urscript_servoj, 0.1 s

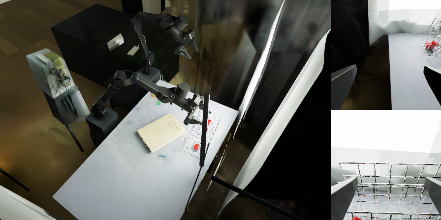R joints 24 126 91 18 20 5, 599 -46 166, 96 5 -28, 6 -100 2, 83. L joints 1 70 75 -44 1 1, 352 255 291, 78 0 -63, 0 -100 0, 86. Camera 787 -735 1033, -35 54 -76, 84 53 0
servoj([0.4195, 2.1961, 1.5859, 0.3128, 0.3547, 0.0876]) # right
rq_move(9) # right
servoj([0.0174, 1.2134, 1.3047, -0.7747, 0.0131, 0.0142]) # left
rq_move(0) # left

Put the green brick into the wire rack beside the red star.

servoj([0.4293, 2.0897, 1.5779, 0.1119, 0.3355, 0.0883]) # right
rq_move(115) # right
